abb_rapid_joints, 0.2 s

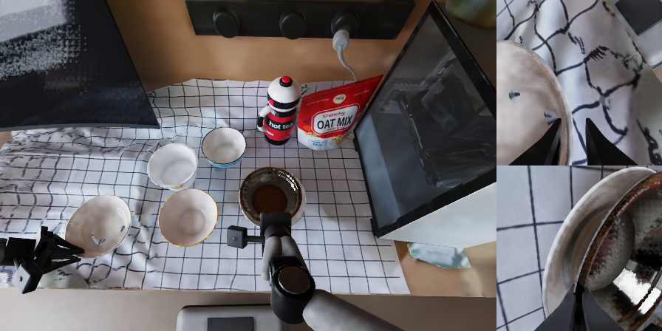R joints -14 54 -60 -121 -35 53 -21, 449 -150 62, 57 3 -82, 82 -2 57, 4. L joints -1 47 5 -61 -18 -78 -74, 382 337 50, 3 -65 -76, -79 45 -42, 19. Torso joints 668. Base. Camera 287 -94 661, 48 0 -88, -2 -100 -1
T_ROB_R: MoveAbsJ [-14.5,53.6,-60.4,-121.0,-34.9,52.8,-21.1], vmax, fine, tool0;
T_ROB_R: g_MoveTo 3.8;
T_ROB_L: MoveAbsJ [-1.5,46.6,5.3,-60.6,-18.3,-78.3,-73.8], vmax, fine, tool0;
T_ROB_L: g_MoveTo 18.9;
Set_torso [667.8];
Set_base [0.0,0.0,0.0];

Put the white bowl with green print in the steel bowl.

T_ROB_R: g_MoveTo 0.0;
T_ROB_L: MoveAbsJ [-1.0,46.8,5.5,-61.9,-18.5,-77.7,-73.5], vmax, fine, tool0;
T_ROB_L: g_MoveTo 0.0;
Set_base [-0.1,-0.1,0.0];
